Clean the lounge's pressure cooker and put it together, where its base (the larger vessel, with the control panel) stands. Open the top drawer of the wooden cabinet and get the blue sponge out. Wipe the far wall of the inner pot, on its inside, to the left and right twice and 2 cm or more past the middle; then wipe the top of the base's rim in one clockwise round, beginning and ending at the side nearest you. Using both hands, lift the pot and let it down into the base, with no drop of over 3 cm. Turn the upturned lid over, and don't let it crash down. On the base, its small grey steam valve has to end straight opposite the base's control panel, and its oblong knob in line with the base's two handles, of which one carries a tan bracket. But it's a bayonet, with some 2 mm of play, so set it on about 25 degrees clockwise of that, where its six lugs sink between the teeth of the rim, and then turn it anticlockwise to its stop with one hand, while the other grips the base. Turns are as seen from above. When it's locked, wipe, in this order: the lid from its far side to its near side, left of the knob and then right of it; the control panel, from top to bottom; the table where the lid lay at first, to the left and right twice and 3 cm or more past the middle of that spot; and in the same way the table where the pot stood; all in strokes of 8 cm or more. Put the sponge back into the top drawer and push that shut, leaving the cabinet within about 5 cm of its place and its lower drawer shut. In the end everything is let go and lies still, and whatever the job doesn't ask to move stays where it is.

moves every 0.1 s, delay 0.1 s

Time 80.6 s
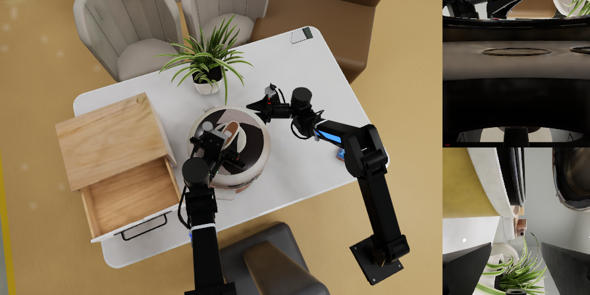C572 R530714352400508506493400506063 L515674319551517584414505551043

R498500498502498501500 L504530495499504503490
R499503498 L504519495498503503490
R499505498 L505510496499503502490
R499505498 L504509496499503502490
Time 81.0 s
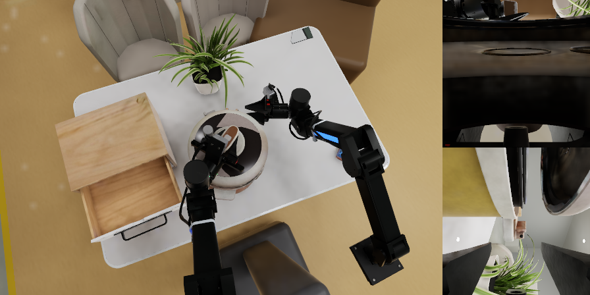C572 R529713352400506505494400502063 L515680319551517584414503552043

R499504498 L504510496498503502490
R499503498 L504512495497503502490
L504512496497503502490
L503510497498502501490
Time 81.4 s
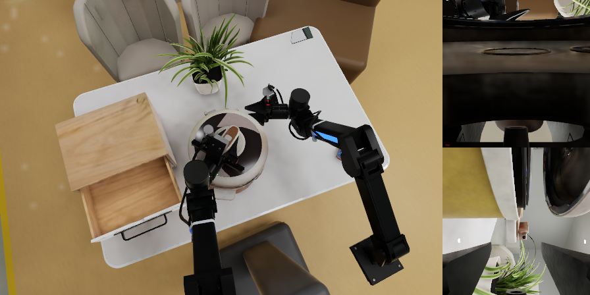C572 R529714352400506504494400503063 L516681319553518583415501553043

L502506498
L501503499
hold
hold
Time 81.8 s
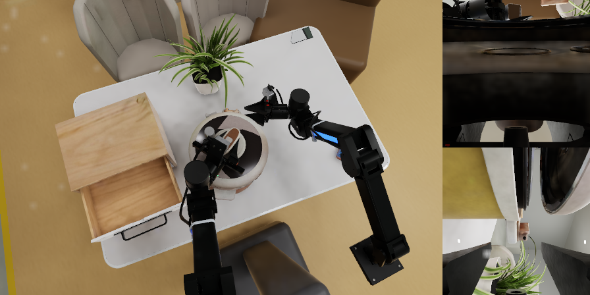C572 R529714352400506504494400503063 L516683318553519582416502554043

hold
R492500500 L500509501501497501490
R483501500 L499519501503494501490
R476502500 L498522501503494501490
R475503500 L497519502502495501490
R477503502 L496512503502496500490
